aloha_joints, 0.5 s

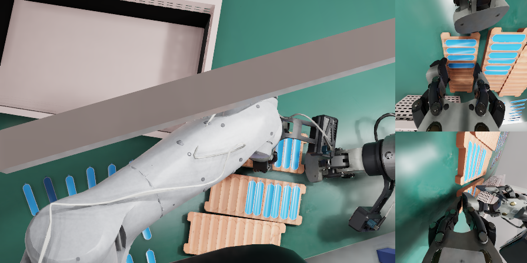R joints -73 -26 37 -81 -153 20 -43, 275 -239 21, 13 80 -58, 9 58 81, 0. L joints 26 -110 5 -40 47 -42 -47, 324 -178 30, -8 -22 -97, -93 36 0, 56. Camera 205 -17 1186, 15 -4 -99, -23 -97 0
[0.445, -1.921, 0.090, -0.700, 0.826, -0.729, -0.827, 0.46, -1.280, -0.452, 0.648, -1.422, -2.669, 0.353, -0.759, 0.00]

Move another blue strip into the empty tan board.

[0.458, -1.678, 0.076, -1.158, 0.756, -0.576, -1.014, 0.41, -1.280, -0.452, 0.648, -1.422, -2.669, 0.353, -0.759, 0.00]
